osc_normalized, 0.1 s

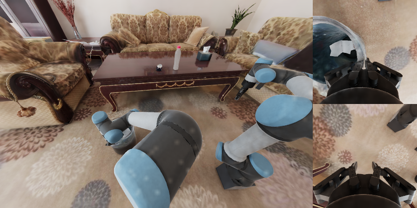R 460 -360 472, 0 -1 -100, -58 82 -1, 51. L 194 645 264, 0 0 -100, -100 9 0, 5. Camera -164 346 972, 74 -3 -68, -3 -100 1

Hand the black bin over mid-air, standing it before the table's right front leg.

[0.000, 0.000, 0.000, 0.000, 0.000, 0.000, -0.20, 0.004, -0.011, 0.089, 0.000, 0.000, 0.000, 1.00]
